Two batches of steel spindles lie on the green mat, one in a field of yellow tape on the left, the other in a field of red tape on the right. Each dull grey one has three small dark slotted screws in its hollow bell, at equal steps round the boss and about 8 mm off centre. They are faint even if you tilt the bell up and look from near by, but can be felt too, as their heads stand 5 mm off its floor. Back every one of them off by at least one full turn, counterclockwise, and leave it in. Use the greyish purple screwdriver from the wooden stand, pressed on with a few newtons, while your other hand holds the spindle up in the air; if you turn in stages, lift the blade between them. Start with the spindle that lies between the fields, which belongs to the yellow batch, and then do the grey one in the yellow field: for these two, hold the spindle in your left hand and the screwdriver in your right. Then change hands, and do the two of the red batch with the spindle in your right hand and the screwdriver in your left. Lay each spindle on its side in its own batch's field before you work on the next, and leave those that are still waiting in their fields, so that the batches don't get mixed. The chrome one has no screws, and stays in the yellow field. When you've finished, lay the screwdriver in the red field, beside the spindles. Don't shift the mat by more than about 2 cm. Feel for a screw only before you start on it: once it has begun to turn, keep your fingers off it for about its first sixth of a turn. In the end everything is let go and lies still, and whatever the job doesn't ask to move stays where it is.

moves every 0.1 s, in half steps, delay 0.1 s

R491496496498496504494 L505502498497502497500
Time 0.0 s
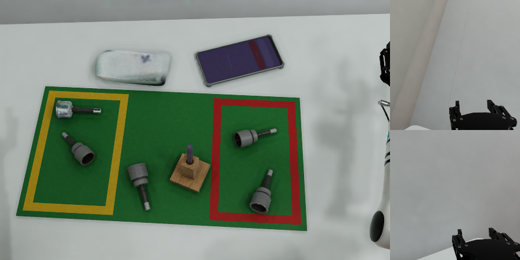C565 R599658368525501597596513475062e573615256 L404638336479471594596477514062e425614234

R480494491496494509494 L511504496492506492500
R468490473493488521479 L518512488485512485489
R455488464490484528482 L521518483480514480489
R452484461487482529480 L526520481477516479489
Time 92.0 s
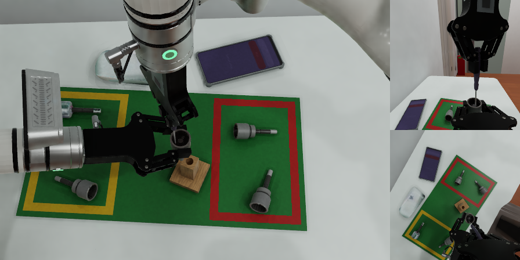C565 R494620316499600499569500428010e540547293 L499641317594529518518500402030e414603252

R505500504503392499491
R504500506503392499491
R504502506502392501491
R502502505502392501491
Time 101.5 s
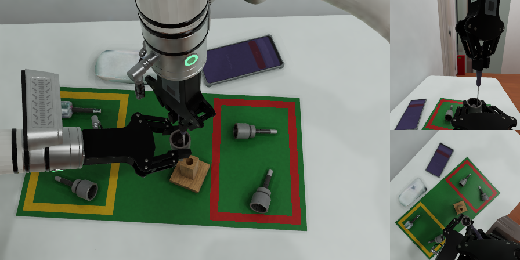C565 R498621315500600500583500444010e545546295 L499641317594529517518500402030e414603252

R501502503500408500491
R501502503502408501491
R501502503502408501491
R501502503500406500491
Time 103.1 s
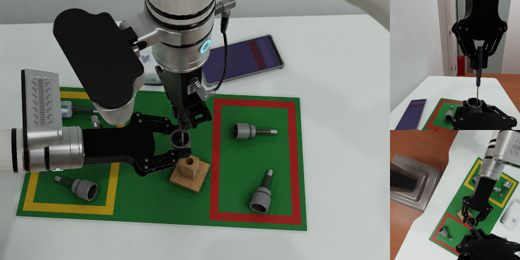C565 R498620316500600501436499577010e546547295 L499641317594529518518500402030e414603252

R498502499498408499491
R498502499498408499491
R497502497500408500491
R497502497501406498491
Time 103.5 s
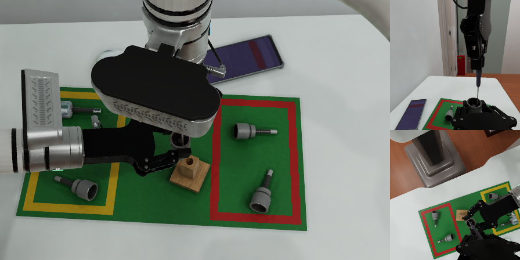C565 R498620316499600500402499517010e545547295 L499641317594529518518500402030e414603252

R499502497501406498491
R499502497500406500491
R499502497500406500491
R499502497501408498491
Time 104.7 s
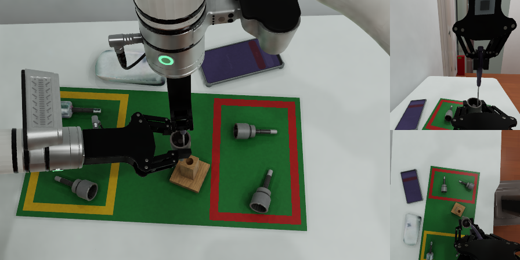C565 R497620315500600500509500400010e543547294 L499641317594529517518500402030e414603252

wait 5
R502490501
R502476501
R499480502
R497492503 L497510497
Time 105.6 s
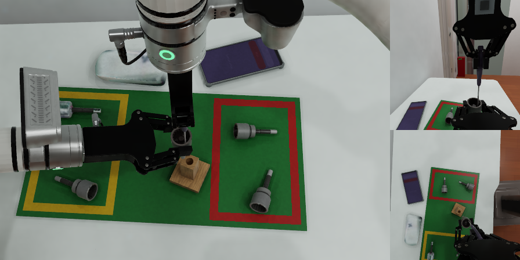C565 R498618315500600500509500400010e543546294 L499640318595527518518500402030e414603252

R495502506 L497512497
R493504510 L499508497
R495504506 L498506499
R503500503 L498504499
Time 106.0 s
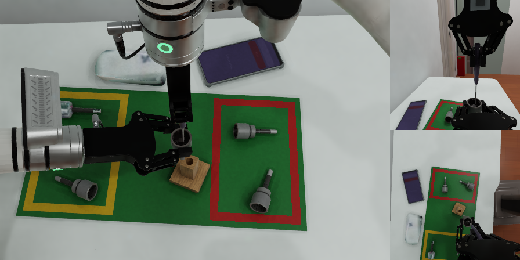C565 R497618316500600499509499400010e542546294 L499641317594528517518500402030e414603252

R511500505
R516500507
R517498506
R511498505
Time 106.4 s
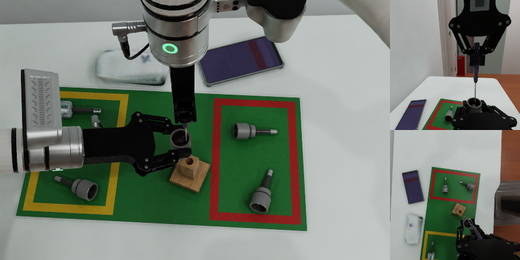C565 R499618317500600500509500400010e544546294 L499641317594528517518500402030e414603252

R505498504
R504498502
hold
R503498503
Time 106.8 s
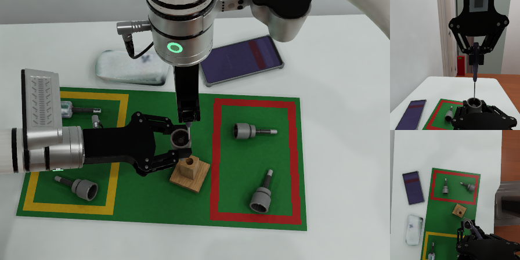C565 R499618317500600500510500400010e544546294 L499641317594528517518500402030e414603252

R503500503
hold
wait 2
R493496501501512498491
R487496501501520498491
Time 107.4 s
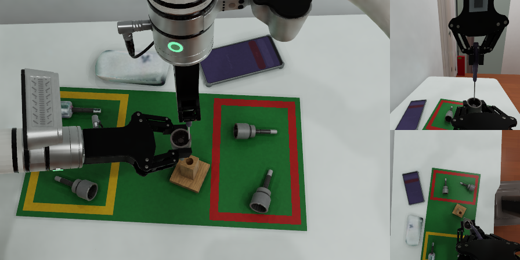C565 R499618317500600499505499400010e544546294 L499641317594528517518500402030e414603252

R481496498500520500491
R486498498502510501491
R492500499502550501491
R496500500500594500491
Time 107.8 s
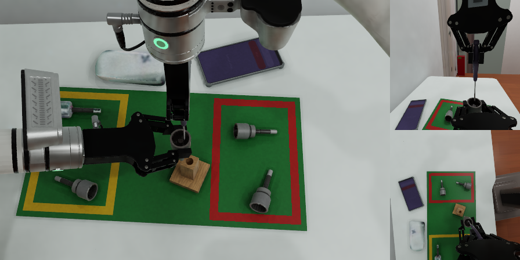C565 R498617317501600500481500402010e542545294 L499641317594528517518500402030e414603252

R495500502499608502491
R494502499499608502491
R493502497499606502491
R493502497499608502491
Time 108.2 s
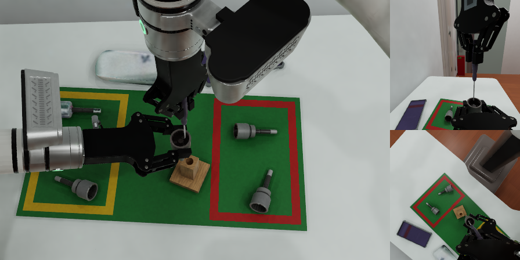C565 R498617318501600500415501448010e541545294 L499641317594528517518500402030e414603252

R493500497499608502491
R493500497499606502491
R493500497499606502491
R495500496501608503491
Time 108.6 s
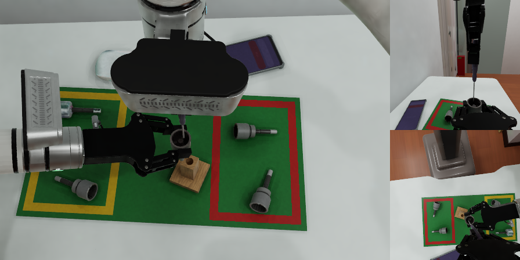C565 R498617318501600500404501528010e542545294 L499641317594528517518500402030e414603252

R495500496501608503491
R495502498498606504491
R495502498498608504491
R495502496499608502491
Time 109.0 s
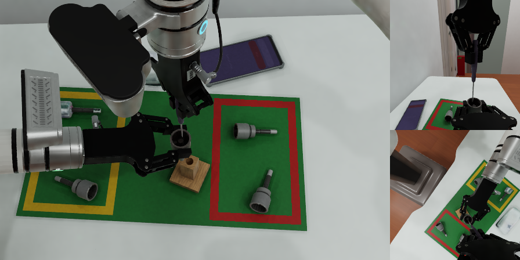C565 R498617318501600501457500590010e544545294 L499641317594528517518500402030e414603252

R495500496499606502491
R493500497499606502491
R495500498499608502491
R494500495499608502491
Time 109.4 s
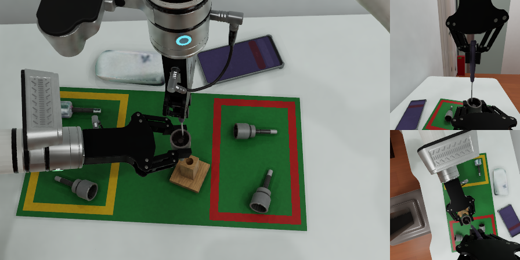C565 R498618318501600501538499593010e544545294 L499641317594528517518500402030e414603252

R494500495499606502491
R494500495499606502491
R494500495499606502491
R494500495499606502491
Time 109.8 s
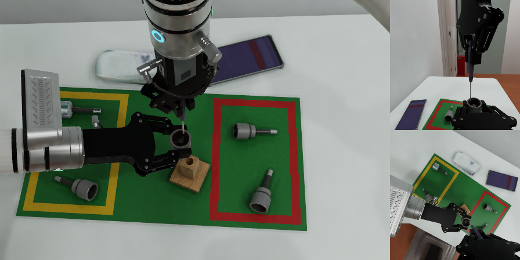C565 R498618318501600501594499535010e544545294 L499641317594528517518500402030e414603252

R494500495499608502491
R494500495499608502491
R495504496497558501491
R497508497497510501491
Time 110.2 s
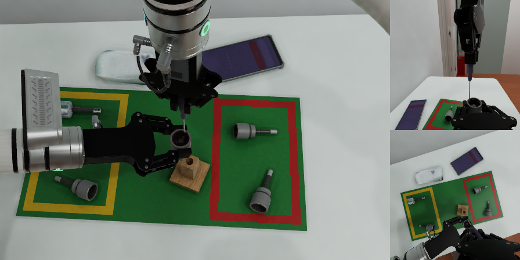C565 R498617319500600501595500468010e543544294 L499641317594528517518500402030e414603252

R497512497
R495514496
R495510496
R495504498
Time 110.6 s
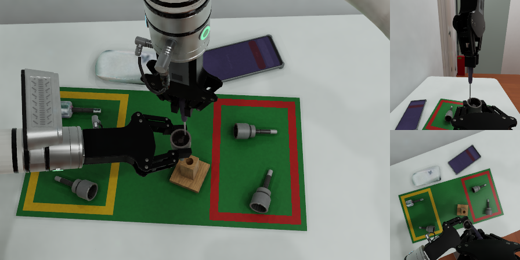C565 R498619318500600500595500468010e543545294 L499641317594528517518500402030e414603252

R496502498
R495502498
R495502498
R495502498
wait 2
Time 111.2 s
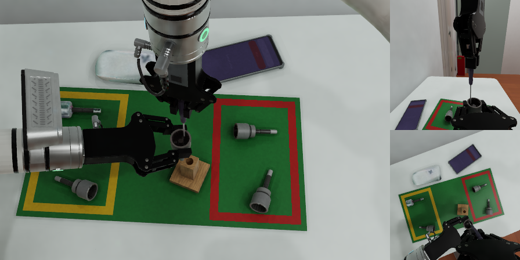C565 R498619318500600500595500469010e543545294 L499641317594528517518500402030e414603252

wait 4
R500502500
R500506500
R500508500
R500508500
R502504501
hold
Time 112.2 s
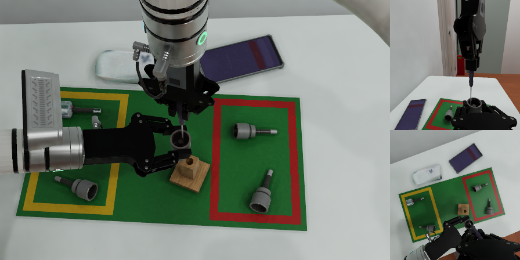C565 R497620318500600500595500469010e543546294 L499641317594529517518500402030e414603252

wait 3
R502502501500454500491
R502502501500406500491
R504500502500392500491
R504500502500392500491
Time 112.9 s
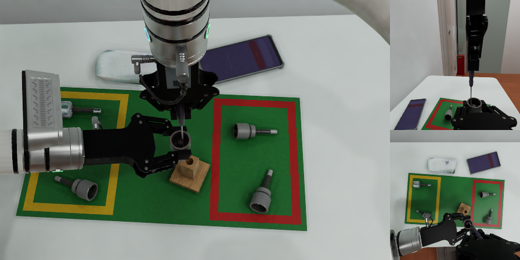C565 R498621318500600500597500525010e544546294 L499642317594529517518500402030e414603252

R501500503502392501491
R501500503502392501491
R501500503500392500491
R501500503500392500491
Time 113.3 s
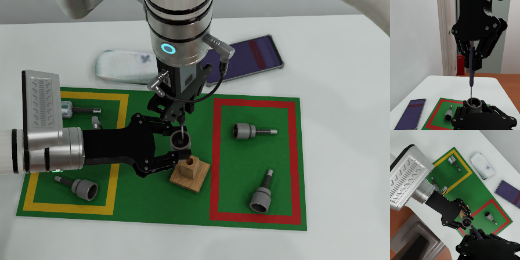C565 R498621318500600500547500588010e545546295 L499642317594529517518500402030e414603252

R499500502500392500491
R499502502500392500491
R497502501499392502491
R497502501500392500491
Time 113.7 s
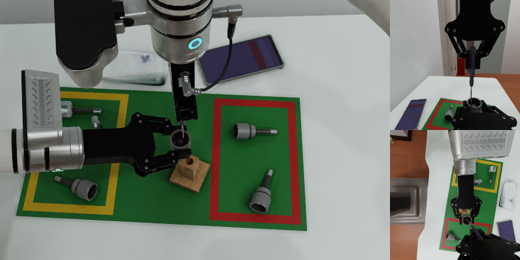C565 R498620319500600501466499594010e545547295 L499641317594529517518500402030e414603252

R497502501498392499491
R496502498498392499491
R496502498500392500491
R497502497500392500491
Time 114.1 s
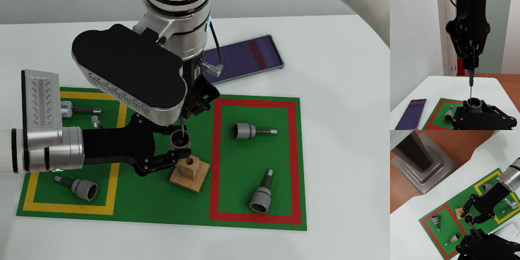C565 R498620319500600501408500539010e543547294 L499641317594529517518500402030e414603252

R497502497498392499491
R497500497498390499491
R497502497500390500491
R499502497500392500491
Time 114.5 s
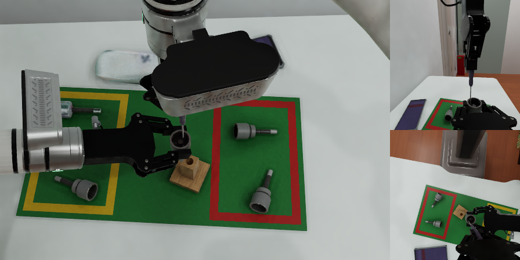C565 R498620319500600501409500458010e542547294 L499641317594529517518500402030e414603252

R499502497498392499491
R499502497498392499491
R500502496501392498491
R500502496501390498491
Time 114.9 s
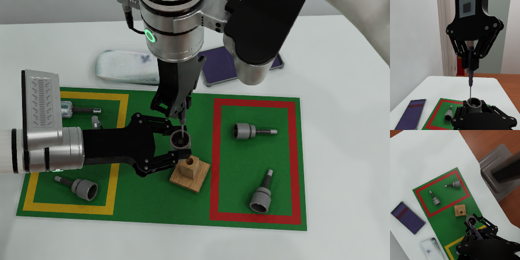C565 R497620319500600500470500405010e541547294 L499641317594529517518500402030e414603252

R502502496500390500491
R502502496500392500491
R503502499500392500491
R503502499501392498491
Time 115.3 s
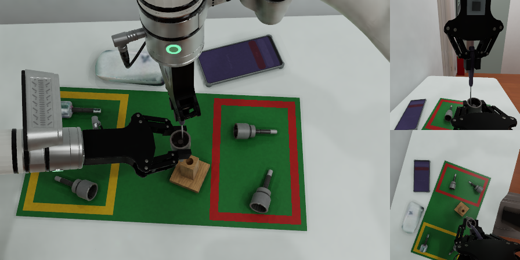C565 R497620318500600500551500414010e542547294 L499641317594529517518500402030e414603252

R503502499501392498491
R503502499500392500491
R504502502500392500491
R502502501500392500491
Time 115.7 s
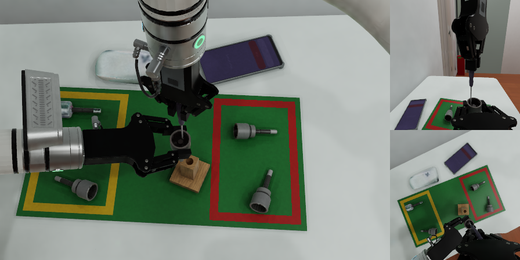C565 R497620318500600500598500480010e543547294 L499641317594529517518500402030e414603252

R502500501500392500491
R502500501500392500491
R502500501500392500491
R501502503500392500491
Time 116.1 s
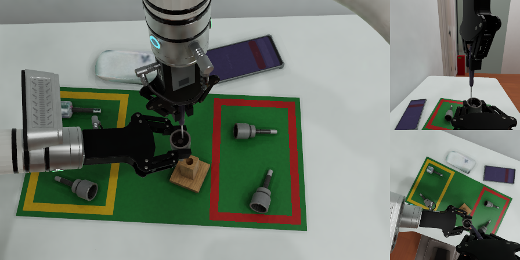C565 R498620318500600500581500559010e545547295 L499641317594529517518500402030e414603252

R499502502500440500491
R500502500500488500491
hold
hold
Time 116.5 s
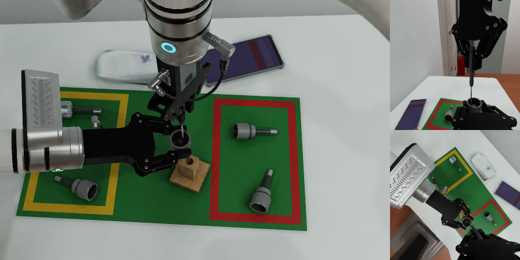C565 R498620318500600500563499578010e545547295 L499641317594529517518500402030e414603252

R499486502
R499470502
R498456499 L496506500502502505490
R497450497 L487520499505502513490
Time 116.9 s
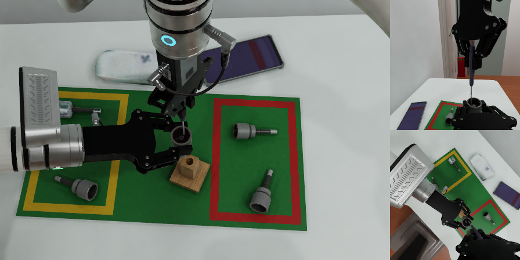C565 R498616318501600500563499578010e545545294 L499640317595528517518501402030e413602252

R522466495499510502491 L474526504511504525490
R548486491499522502491 L462532507516506533490
R566498490499528502491 L456536511519506537490
R566498490499528502491 L455534513519506537490
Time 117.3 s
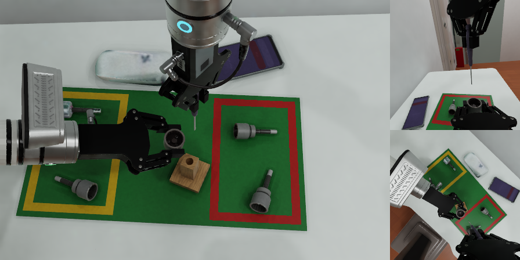C565 R505612317500600501572499569010e551543295 L495643318589542517512513402030e409599254

R540498494498558499491 L455534513518510539490
R514498498498588499491 L454532515518512539490
R499496497499596502491 L454530515519512537490
R499496497499596502491 L452530514519512537490
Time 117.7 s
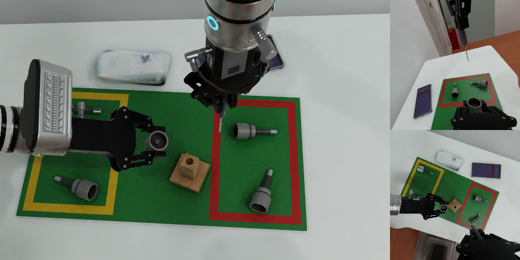C565 R510612316500600500598500518010e557543296 L488648320578560516499527404030e405592257

R501498498500596500491 L452530514516512538490
R499498497500596500491 L453528516516514538490
R497498497500596500491 L454526519516516538490
R499498497500596500491 L453524516514516537490
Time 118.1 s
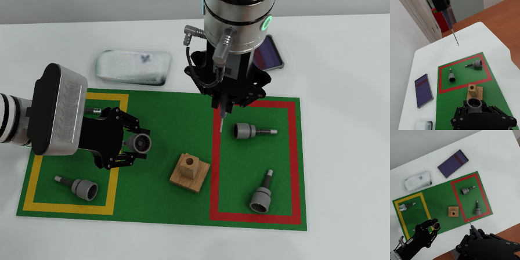C565 R511612316500600501585500447010e557542295 L480653321563576516482534408030e404586262

R500498496497596501491 L453524516512518536490
R498498495497596501491 L453524516511520535490
R497498497500598500491 L453524516511520535490
R497498497500596500491 L453524516511520535490
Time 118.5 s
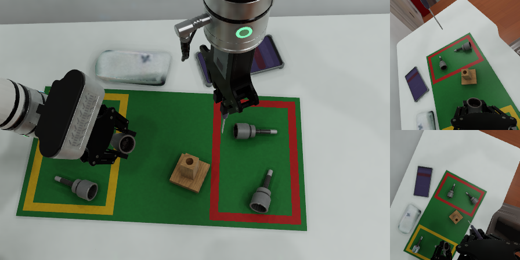C565 R511612316501600501526500403010e556542295 L473657323546588513461533414030e406580268

R497498497499596502491 L452524518508520536490
R497498497499596502491 L454522519508520536490
R498498499499596502491e502486496 L457520518506522536490
R498496499499598502491e502486496 L458522516504522535490
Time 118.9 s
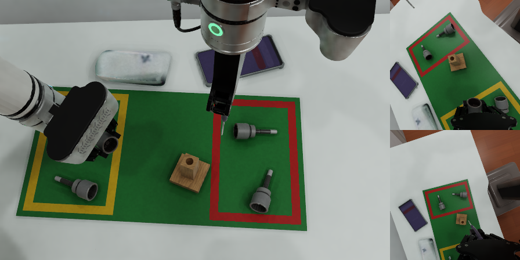C565 R511613316501600500455500411010e556542295 L465662325526596511442525423030e411576274

R490512502499562502491 L457522518502522534490
R485532504500524500491 L460522515501524533490
R480554506500518500491 L463518514500520529490
R477564512500524500491 L467516514501518527490
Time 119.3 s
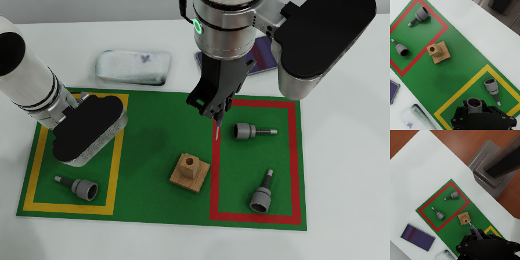C565 R508618316500600500429500430010e554543295 L458666327507599508426511433030e419573280

R480558511500520500491 L470514513501514522490
R480558511501520498491 L480508511502510516490
R479562513501522498491 L481506509501506512490
R480558511500520500491 L482506507500506511490
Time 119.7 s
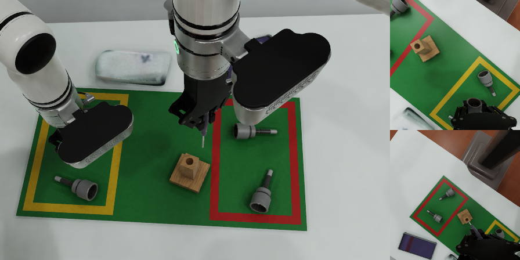C565 R504630319500600500418500443010e550549296 L455667328497600508421503439030e424573282

R483550508500516500491 L483506508501504507490
R488542508501514498491 L489504506
R490536507501510498491 L489502506
R493528506502508501491 L486502507
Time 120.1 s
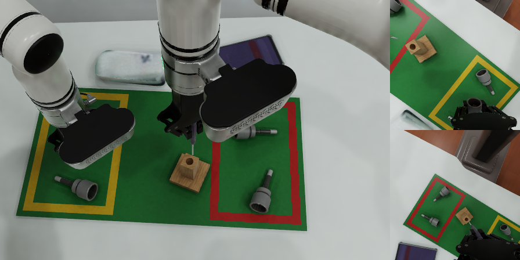C565 R500639319500600499413500451010e546555296 L455668327496600507419501441030e425573282

R496522505502506501491 L486502507
R498518505501504498491 L486502507
R499516506 L489502504
R499514506 L494500504
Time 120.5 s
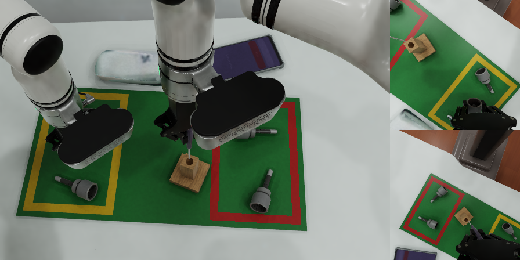C565 R499643320500600499411499455010e545557296 L454668328495600508419500441030e425573282

R500514504502502501491 L497500503
R502516505
R503510503
R503504503
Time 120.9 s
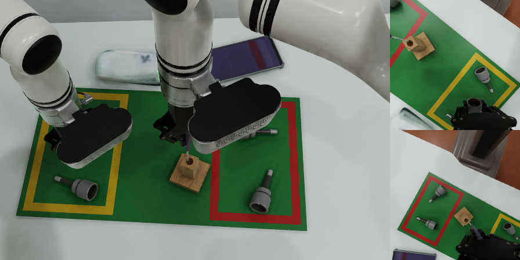C565 R499646320499600499411499455010e545558296 L453668328494600508420500441030e425573282

R502500505
R502500505
R502500505
R502500505
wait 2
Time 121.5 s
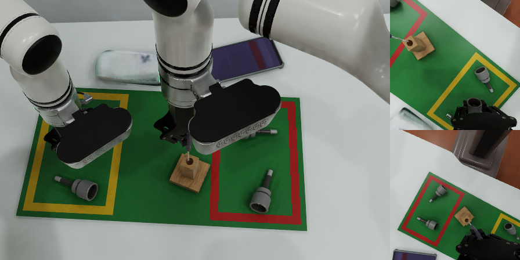C565 R499646320499600500410499455010e545559295 L453668328494600508420500441030e425573282

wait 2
R501510503 L498516499
R501520503501500498491 L496532498
R502536501 L493554490
R501544498 L493568490
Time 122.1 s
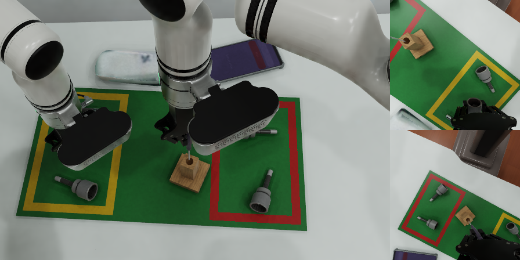C565 R499649321500600501411500455010e544561295 L452673329494599509419501441030e426575282

R502550496 L494564489
R502550496 L500550491
R502546496 L503532493
R502540496 L502520495
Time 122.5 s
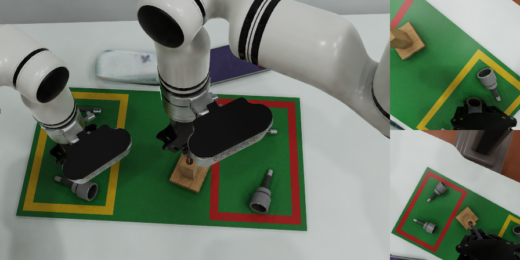C565 R500659321500600501411500455010e543566294 L451683328494599509419500441030e428580280

R499528497 L502510496
R501520498 L500504496
R501510498498500499521 L500502496500498500518
R501504498498500499521 L500502496500498500518
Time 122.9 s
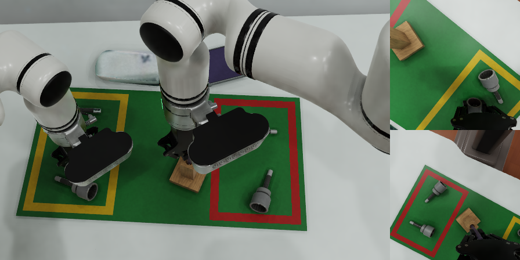C565 R500663321500600500411501455013e542568294 L452684328494599509420500441030e429581280

R499500497500502500517 L499502497498500499516
R497500497
hold
L505500498
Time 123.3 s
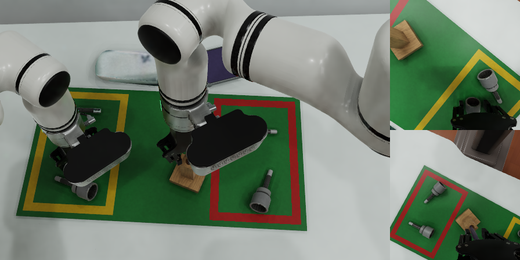C565 R499663321500600500410501455029e542568294 L451684328494599508420500440046e429581280

hold
R502484501 L503480497
R500466500 L503458497
R501426498 L498418499
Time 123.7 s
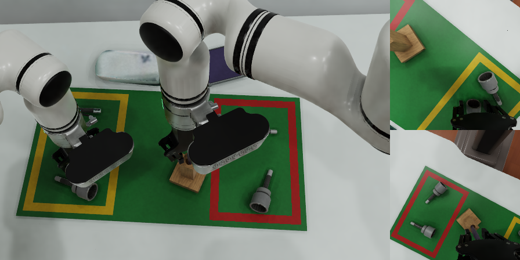C565 R500660321501600501410501456029e543566294 L453681327495600508420500441046e427579280

R498396495 L496390500
R511410490501512503513 L494404504
R523436482502524501513 L491432505
R538478473502532501513 L493468501498540505500
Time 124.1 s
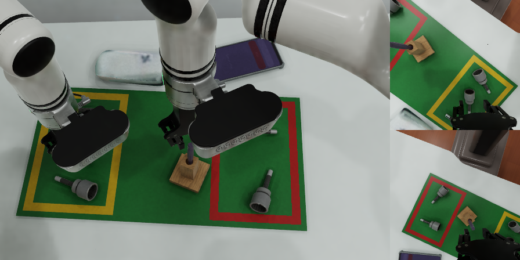C565 R503644319502600502407502464041e549559296 L453663326495600508420500441046e422571282

R544506471502536501506 L497488503497582507500
R551532470503536499500 L496498500496594509500
R552542477505536498500 L498498504496594509500
R551548474504534500500 L498498504495592506500
